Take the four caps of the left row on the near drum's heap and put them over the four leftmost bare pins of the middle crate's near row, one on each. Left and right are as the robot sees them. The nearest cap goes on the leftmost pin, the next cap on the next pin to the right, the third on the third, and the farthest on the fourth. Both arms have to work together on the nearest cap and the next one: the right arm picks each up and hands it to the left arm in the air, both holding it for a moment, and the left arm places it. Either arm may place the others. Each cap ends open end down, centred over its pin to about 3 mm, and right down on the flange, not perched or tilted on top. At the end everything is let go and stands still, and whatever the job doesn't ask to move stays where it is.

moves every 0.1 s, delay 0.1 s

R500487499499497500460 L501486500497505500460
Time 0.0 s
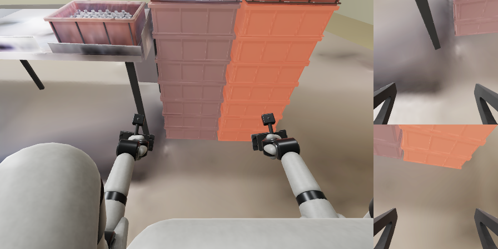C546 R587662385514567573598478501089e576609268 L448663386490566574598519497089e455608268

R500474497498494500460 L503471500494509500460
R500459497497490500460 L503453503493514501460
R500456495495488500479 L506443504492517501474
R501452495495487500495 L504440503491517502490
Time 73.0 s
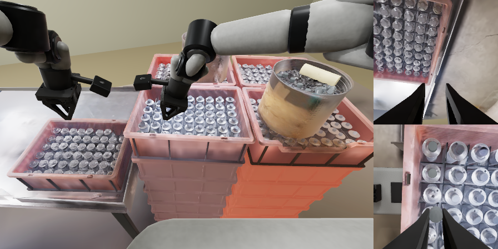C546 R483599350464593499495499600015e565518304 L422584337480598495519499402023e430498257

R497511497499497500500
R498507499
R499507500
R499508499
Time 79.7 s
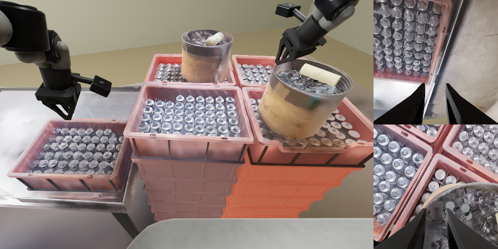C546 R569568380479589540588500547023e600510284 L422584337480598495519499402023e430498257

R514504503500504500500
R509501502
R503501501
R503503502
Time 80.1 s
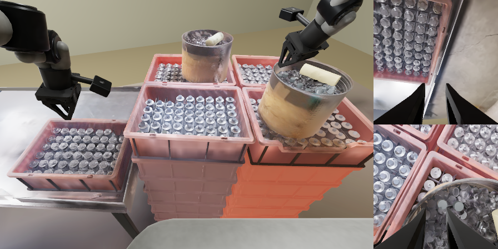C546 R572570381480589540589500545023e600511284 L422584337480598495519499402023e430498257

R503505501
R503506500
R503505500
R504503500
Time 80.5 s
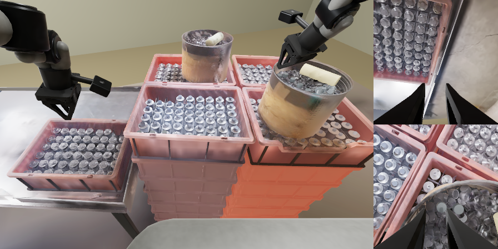C546 R572572381479589541589500545023e601512285 L422584337480598495519499402023e430498257

R504501500e504504500
R503499500e504503499
R504499499
R504498499
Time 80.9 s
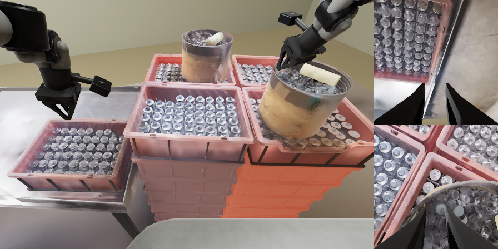C546 R572573382479589541590501544023e601513285 L422584337480598495519499402023e430498257

R504498499
R503498499
R501499499
hold
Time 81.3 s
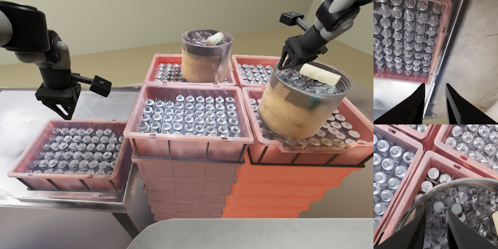C546 R573572381480589541590500544023e602513285 L422584337480598495519499402023e430498257

hold
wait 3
R501505500
R502510500
R502512500
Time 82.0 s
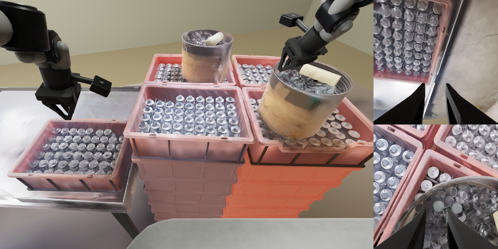C546 R573575381480589541590500544023e602514285 L422584337480598495519499402023e430498257

R502510500
R502509500
R502507500
R503507500
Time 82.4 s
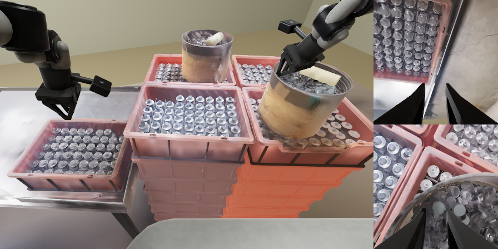C546 R574578381479589541590501544023e602515285 L422584337480598495519499402023e430498257

R503507500
R503506500
R502504501
hold
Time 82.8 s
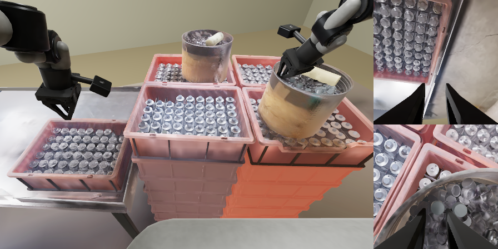C546 R574581380480589541590501544023e603516285 L422584337480598495519499402023e430498257

hold
hold
hold
hold
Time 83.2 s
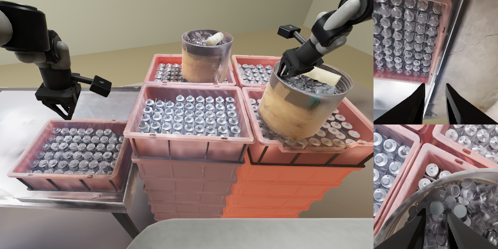C546 R574581381480589541590500544023e603516285 L422584337480598495519499402023e430498257

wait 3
R500499500500500500486
R500499500500500500486
R500499500500500500494
R500499500500500500495
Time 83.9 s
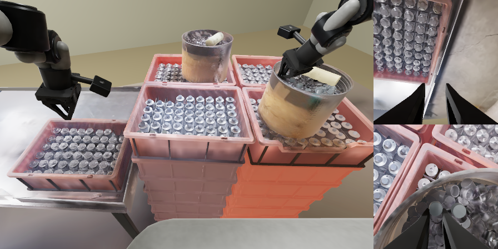C546 R574581381480589541590500544014e603516285 L422584337480598495519499402023e430498257

R500498500500500500495
R500498500500500500495
R500498500500500500504
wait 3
R501489499
R502480499
R498468499500498500500
R495460500501496501500
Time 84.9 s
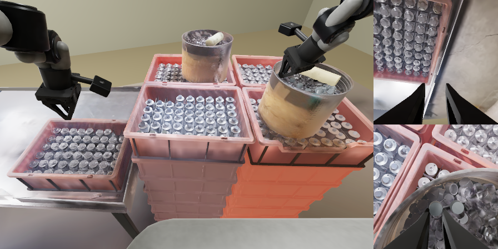C546 R574574380480589540589499546014e602513284 L422584337480598495519499402023e430498257

R485462499501492501500
R475468496500488501500
R468480492500486501500
R459487490500484501500
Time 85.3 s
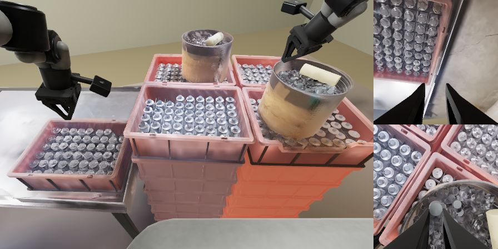C546 R566563378474589537581499559014e601509283 L422584337480598495519499402023e430498257

R466492490500486501500
R468498489500487501500
R467502487499486500500
R467503487499486500500e500504504
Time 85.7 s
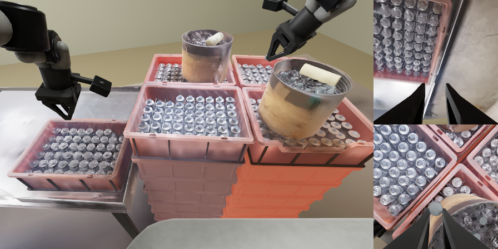C546 R554563373468589532568499573014e600508283 L422584337480598495519499402023e430498257

R466505488500487501500e501506505
R465511486499488501500
R466516485498488501500
R465516485499487501500
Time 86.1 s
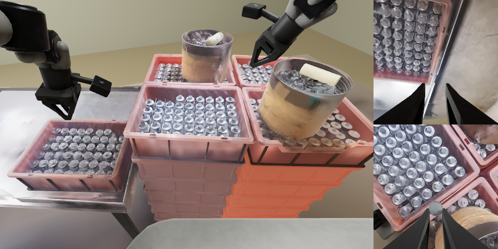C546 R543566369464589527557499582014e600510285 L422584337480598495519499402023e430498257

R466516486499487501500
R467518485499488501500
R476511489499492501500
R476511490499492500500
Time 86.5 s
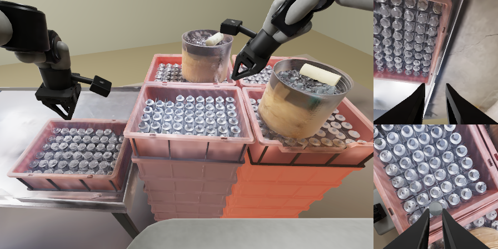C546 R530573364460589520544499590014e598512288 L422584337480598495519499402023e430498257

R473513490500490500500
R466517485499488501500
R475513487498491501500e496511509
R476511489499491501500e496512510
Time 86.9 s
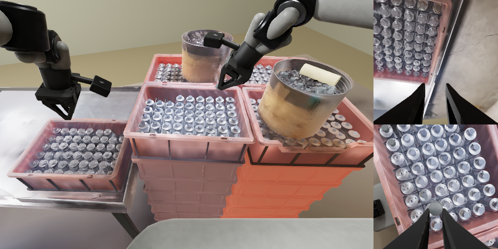C546 R521579360458589516533499595014e595515291 L422584337480598495519499402023e430498257

R472513488499490501500
R466517483498488501500
R474511487499491501500
R476512488499491501500
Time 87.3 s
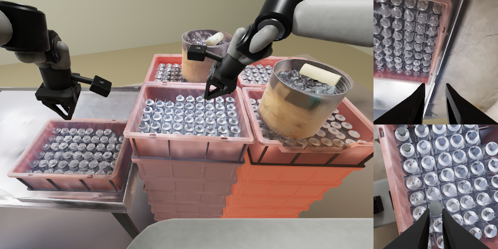C546 R511585356456589510520498598014e592520295 L422584337480598495519499402023e430498257

R472514488499489500500
R466519484498487500500
R477511489499492501500
R481513491499492501500
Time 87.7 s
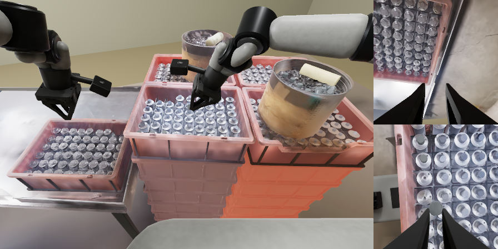C546 R501590351455589504507499600014e588523299 L422584337480598495519499402023e430498257

R479518492499489500500
R478519489498490500500
R483517491498493501500
R490516496499495501500
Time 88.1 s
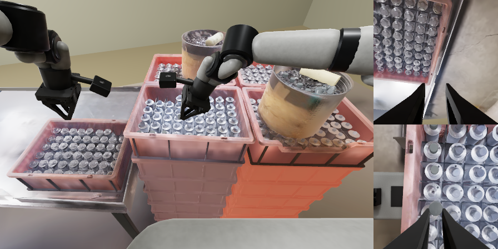C546 R495597349455589499495498600014e584526301 L422584337480598495519499402023e430498257

R494517496499496500500
R494511495498497500500
R495508497
R498508498
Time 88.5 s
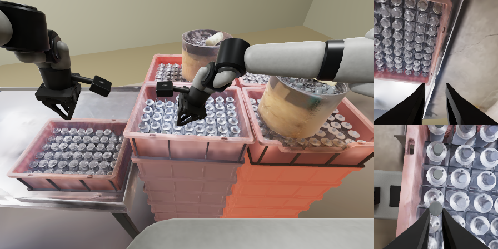C546 R493603349455589497492499600014e582530303 L422584337480598495519499402023e430498257

R499509497
R498507498
R498506500e500509501
R498507499e500509501
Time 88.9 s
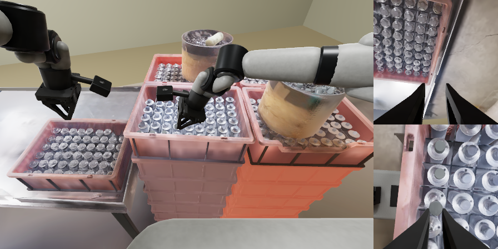C546 R494606349455589497492499600014e582531303 L422584337480598495519499402023e430498257

R498506498
R498502498
R497499499
R498499499
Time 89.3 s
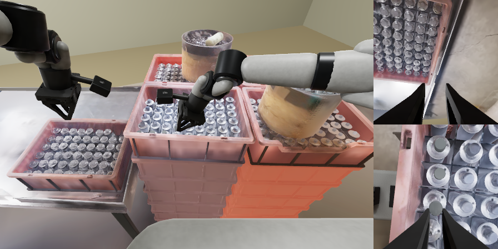C546 R493608348455589496492500600014e582534303 L422584337480598495519499402023e430498257

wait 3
R499501499
R499502500
R500504500
R500505499
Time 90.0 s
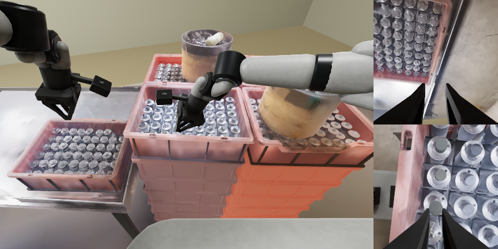C546 R493609348455589496492500600014e582534303 L422584337480598495519499402023e430498257

R500504499
R499502500
R499501501
R499502500
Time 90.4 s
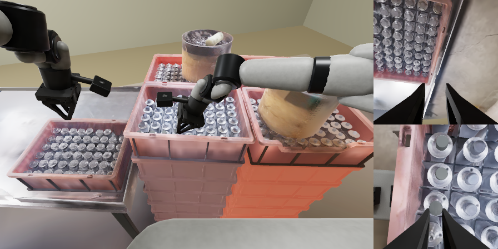C546 R493610348455589496492501600014e582535304 L422584337480598495519499402023e430498257

R500503500
R500503500
R500503500
R499503500
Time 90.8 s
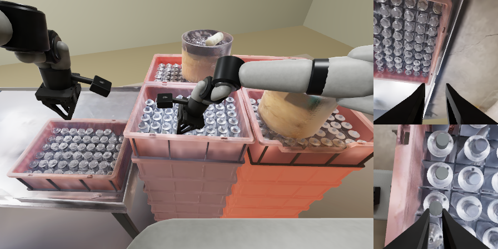C546 R493612348455589496492501600014e581536304 L422584337480598495519499402023e430498257

R499504500
R500504500
R500503500
hold
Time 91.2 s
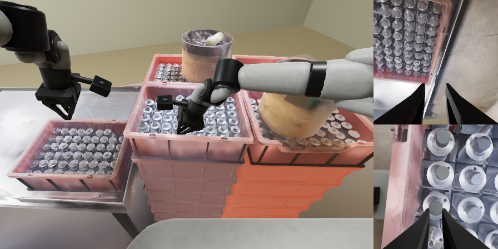C546 R493613348455589495492501600014e581537304 L422584337480598495519499402023e430498257

hold
hold
hold
R500499500501500500514
R500499500501500500508
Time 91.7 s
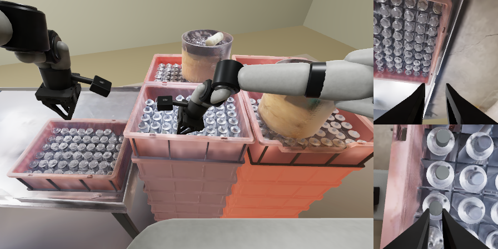C546 R493613348455589496492500600017e581537304 L422584337480598495519499402023e430498257

hold
hold
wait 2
R502480501
R503461501
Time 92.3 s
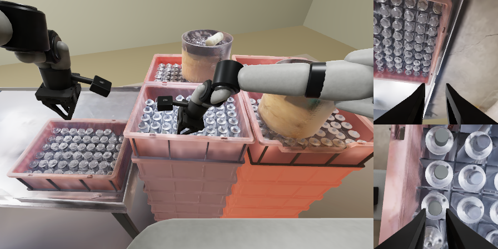C546 R493613348455589497491499600022e582535303 L422584337480598495519499402023e430498257

R501449501
R499449501
R499471497
R500489498
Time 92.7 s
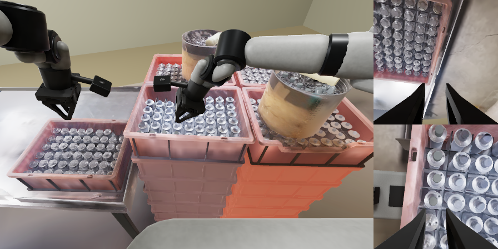C546 R492594349454589499491497600022e582528302 L422584337480598495519499402023e430498257

R502500496
R503501496497500500500
R502500496
R502500497
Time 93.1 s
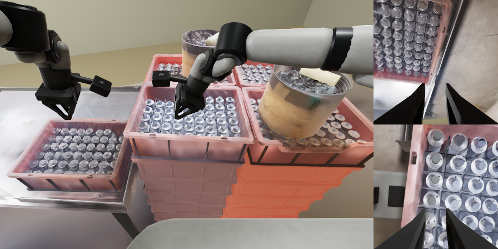C546 R492594349455589498491498600022e582526302 L422584337480598495519499402023e430498257

R500499498
hold
hold
hold
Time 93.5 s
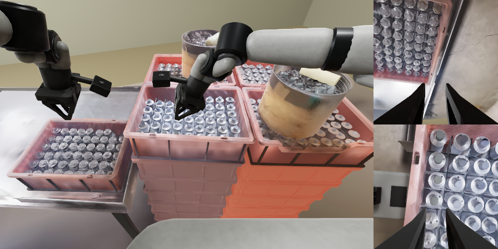C546 R492594348455589497491499600022e583526302 L422584337480598495519499402023e430498257

hold
hold
hold
hold
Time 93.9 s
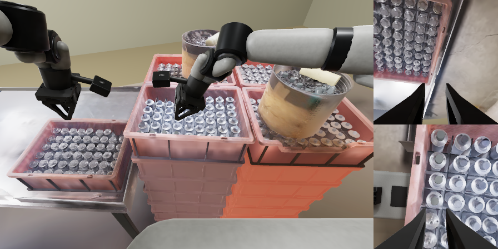C546 R492594348455589497491499600022e583526302 L422584337480598495519499402023e430498257

hold
hold
hold
hold
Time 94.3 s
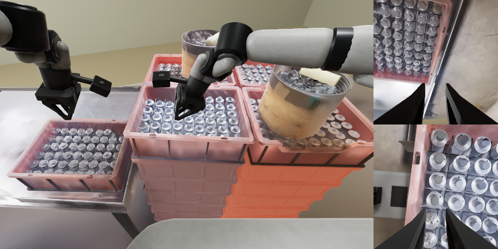C546 R492594348455589497491499600022e583526302 L422584337480598495519499402023e430498257

hold
hold
hold
hold
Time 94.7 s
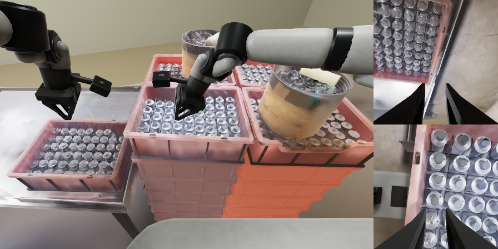C546 R492594348455589497491499600022e583526302 L422584337480598495519499402023e430498257

done
